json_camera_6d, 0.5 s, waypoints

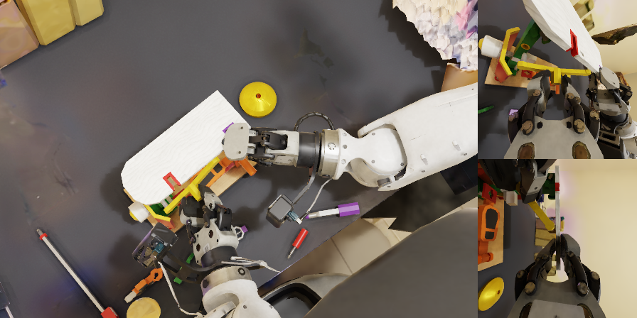R -19 -24 832, -100 -8 0, 2 -25 -97, 8. L -63 62 862, -29 -76 58, 53 -63 -57, 18. Camera 1001, 0 -27 -96
{"right": {"position": [-0.019, -0.024, 0.832], "rotation": [-0.074, 0.964, -0.255, 0.017, -0.254, -0.967], "gripper": 0.008}, "left": {"position": [-0.063, 0.062, 0.862], "rotation": [-0.799, -0.141, -0.585, 0.528, -0.630, -0.569], "gripper": 0.018}}

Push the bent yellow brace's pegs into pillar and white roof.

{"right": {"position": [-0.019, -0.025, 0.832], "rotation": [-0.074, 0.965, -0.251, 0.013, -0.251, -0.968], "gripper": 0.000}, "left": {"position": [-0.067, 0.059, 0.862], "rotation": [-0.799, -0.132, -0.586, 0.526, -0.624, -0.578], "gripper": 0.000}}
